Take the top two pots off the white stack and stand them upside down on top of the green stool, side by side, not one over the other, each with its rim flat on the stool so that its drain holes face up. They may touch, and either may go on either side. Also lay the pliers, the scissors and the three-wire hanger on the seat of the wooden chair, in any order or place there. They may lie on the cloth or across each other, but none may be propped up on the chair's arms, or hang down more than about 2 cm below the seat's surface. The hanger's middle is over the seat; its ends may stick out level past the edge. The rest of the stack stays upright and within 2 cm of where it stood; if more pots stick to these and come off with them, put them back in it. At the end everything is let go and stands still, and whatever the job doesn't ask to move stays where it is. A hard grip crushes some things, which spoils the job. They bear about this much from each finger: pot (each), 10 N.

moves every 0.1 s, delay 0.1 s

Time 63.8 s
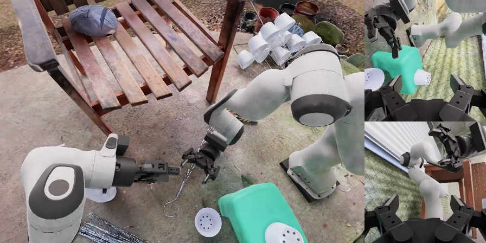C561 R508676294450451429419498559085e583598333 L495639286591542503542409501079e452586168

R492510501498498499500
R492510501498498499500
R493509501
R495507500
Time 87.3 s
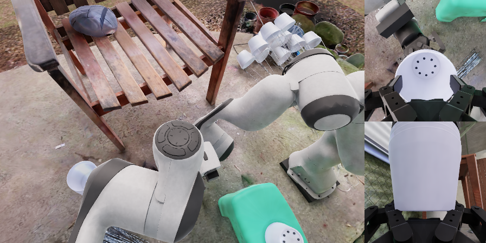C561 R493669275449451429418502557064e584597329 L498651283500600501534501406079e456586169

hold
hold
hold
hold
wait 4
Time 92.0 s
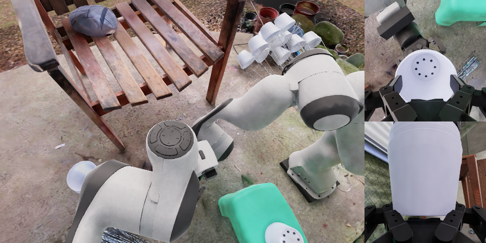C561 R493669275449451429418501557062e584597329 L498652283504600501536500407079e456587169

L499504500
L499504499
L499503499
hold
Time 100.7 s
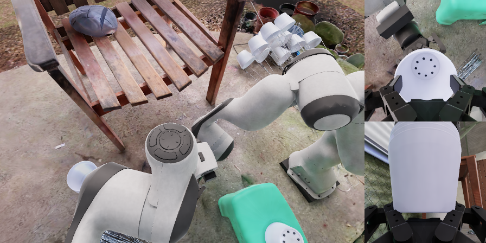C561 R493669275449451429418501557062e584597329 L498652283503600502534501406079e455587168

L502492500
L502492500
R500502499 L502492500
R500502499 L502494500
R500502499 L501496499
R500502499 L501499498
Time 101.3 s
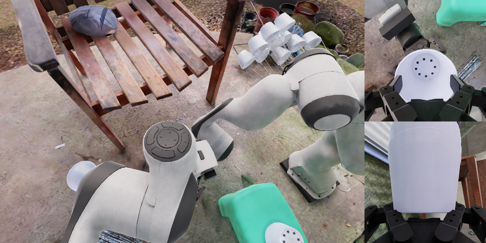C561 R493669275450450429418501557062e584597329 L498650283504600503534501406079e455587168

R500502500 L501501498
R500502500 L500502498
R500503500 L500502499
R500503500
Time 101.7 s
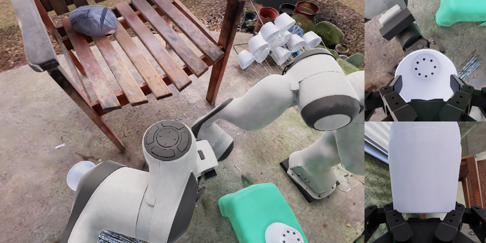C561 R493669275450450429418501557062e584597329 L498649283504600502534501406079e455587168

R500502500
R500502500
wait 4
L500498500
L500495500
L500485500
L499475500
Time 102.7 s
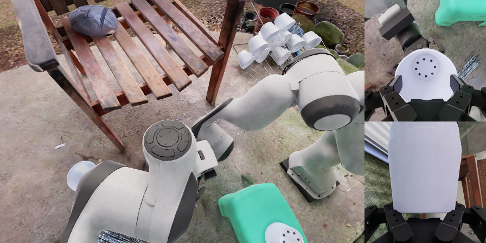C561 R493669275449451429418502557062e584597329 L498649283504600502534500406079e455587168

L498462500
L496452501
L495449500
L496448500
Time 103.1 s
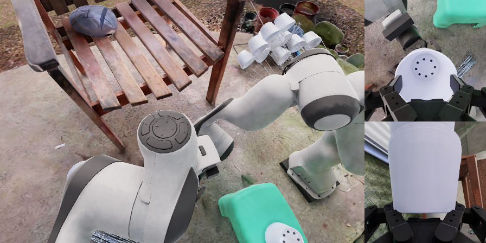C561 R493669275449451429418502557062e584597329 L498640282505600501534499406079e455586169

L501458491
L506468482
L511481471499500503500
L515491462500501504500
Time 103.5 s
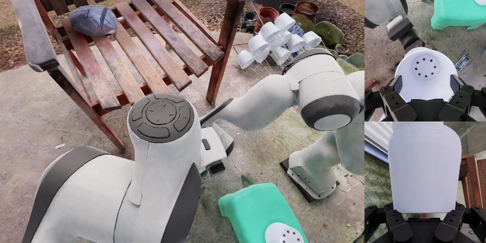C561 R493669275449451429418502557062e584597329 L500628279506600501535499406079e454586169

L516496458501501504500
L517503455502500504500
L517508454503500503500
L517511454503500502500e490522468
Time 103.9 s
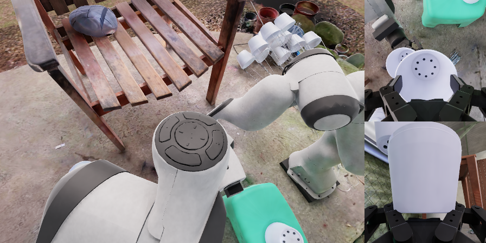C561 R493669275449451429418502557062e584597329 L505627267501600498534498406079e451588164

L516522457e490524467
L515531460
L512536466502499499500
L508542475
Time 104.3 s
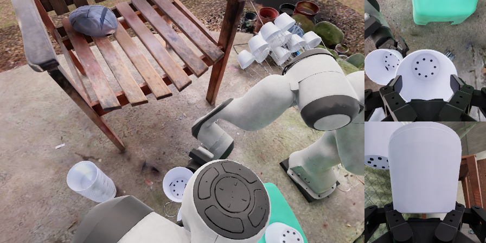C561 R493669275449451429418501557062e584597329 L511633254498600497533498406079e449592158

L506546483503499498500
L506550487504499497500
L504540491504499497500
L502540493505499497500
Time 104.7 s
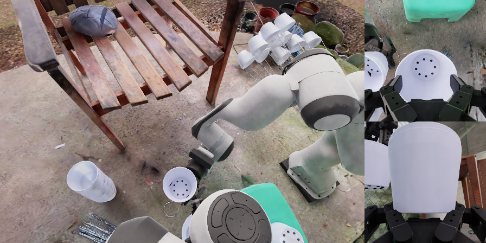C561 R493669275449451429418501557062e584597329 L513646249497600496533497406079e448596154

L502541494505499496500
L503546495505499496500e490518481
L502539496505499497500e490516484
L500541497505499497500
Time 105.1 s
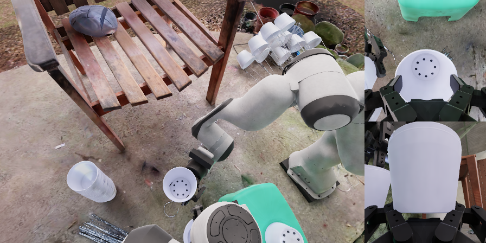C561 R493669275449451429418501557062e584597329 L513656248497600496533497406079e448598152

L500542499504499496500
L500547500504499496500
L499539501504499497500
L498540502505499497500
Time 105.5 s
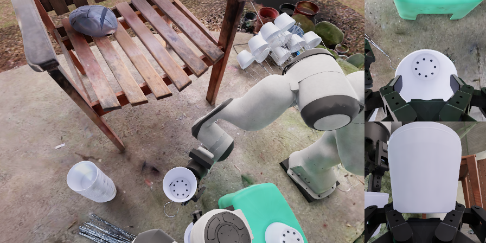C561 R493669275449451429418501557062e584597329 L514670246497600496534497406079e447599150

L499541503505500497500
L499546503504500496500
L498539504504501497500
L498540504503501497500
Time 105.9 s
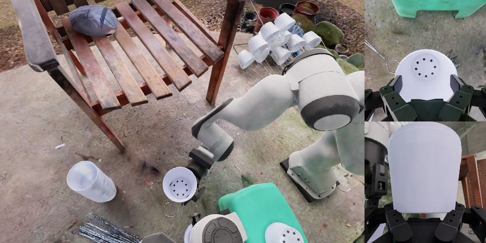C561 R493669275449451429418501557062e584597329 L514683246497600497535499407079e448601149

L499541505503502497500
L500546506503502496500e506495506
L499539507502502497500e507493508
L498541507501502497500
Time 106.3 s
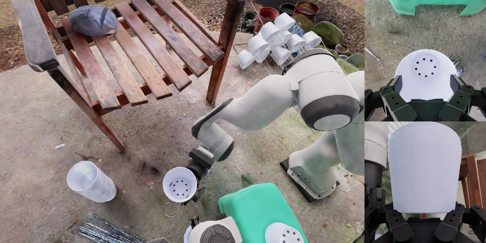C561 R493669275449451429418501558062e584597329 L514695245497600500535501406079e450602149

L499542507500501497500
L500543508500501497500
L499533508500501497500
L499529508501502497500
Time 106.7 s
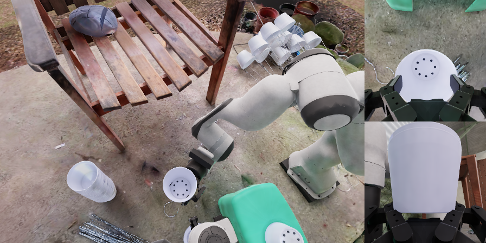C561 R493669275449451429418501558062e584597329 L514705245497600499535500406079e453601152

L499524508501502496500
L499523508501501496500
L497521508501501497500
L497518509502501497500
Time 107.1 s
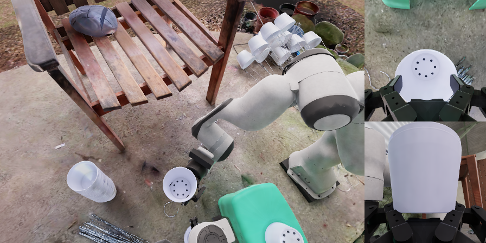C561 R493669275449451429418501558062e584597329 L514712245498600499535499406079e457600154

L497515509502501497500
L498513509502501497500
L497510508502501497500
L498509508502502497500
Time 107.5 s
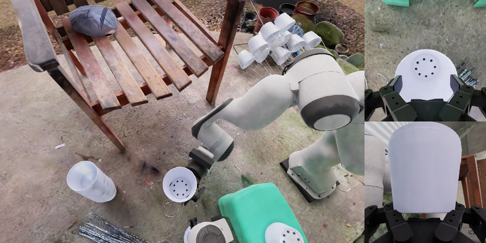C561 R493669275449451429418501558062e584597329 L514717245498600499535499406079e460600155

L498510509502502497500
L498508509502501497500
L498507509502501498500
L498506509501501498500
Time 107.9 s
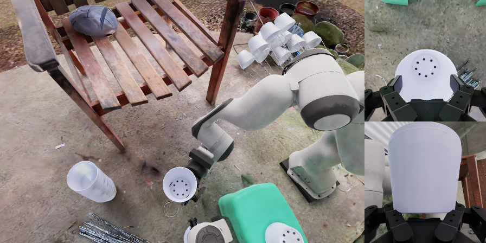C561 R493669275449451429418501558062e584597329 L514719245498600499535500406079e461600156

L499505509501501497500
L500503509502501497500
L500502508502501497500
L501502508502502497500
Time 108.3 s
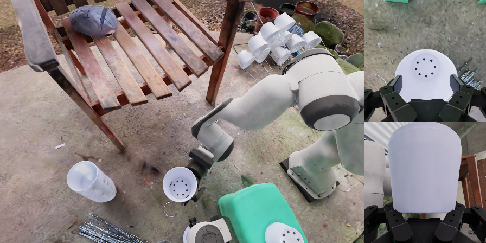C561 R493669275449451429418501558062e584597329 L513719245497600498535500406079e462600156

L500502508502502497500
L499502507
L497501505
L497501502
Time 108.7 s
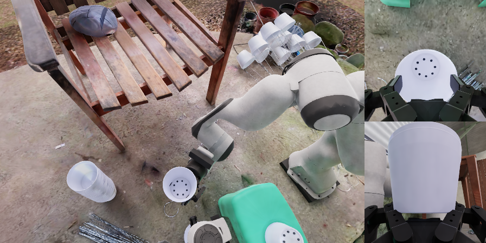C561 R493669275449451429418501558062e584597329 L514719247500600500534500406079e462600156

L497501500
hold
hold
hold
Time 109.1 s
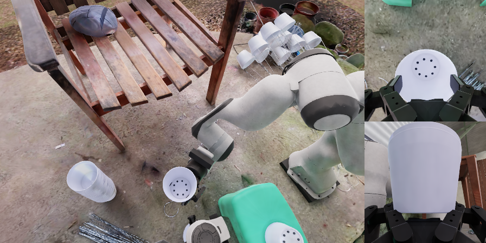C561 R493669275449451429418501558062e584597329 L513720247500600500534500406079e462600157

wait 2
L500499499500500500495
L500499499500500500495
L500499499500500500495
hold
